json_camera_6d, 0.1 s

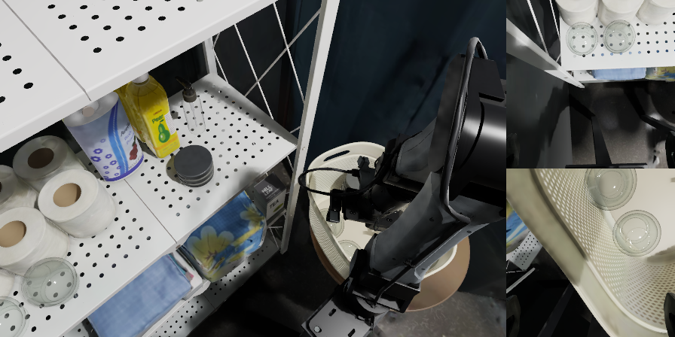R 214 113 719, -18 43 89, 98 20 10, 97. L -286 193 222, -29 17 94, 75 -56 33, 98. Camera 599, 0 -53 -85
{"right": {"position": [0.214, 0.113, 0.719], "rotation": [0.135, -0.882, 0.451, 0.975, 0.199, 0.098], "gripper": 0.097}, "left": {"position": [-0.286, 0.193, 0.222], "rotation": [-0.587, -0.809, -0.040, 0.755, -0.564, 0.334], "gripper": 0.098}}

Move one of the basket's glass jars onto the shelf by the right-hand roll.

{"right": {"position": [0.258, 0.125, 0.771], "rotation": [0.266, -0.835, 0.481, 0.943, 0.328, 0.048], "gripper": 0.098}, "left": {"position": [-0.286, 0.193, 0.222], "rotation": [-0.587, -0.809, -0.040, 0.755, -0.564, 0.334], "gripper": 0.098}}
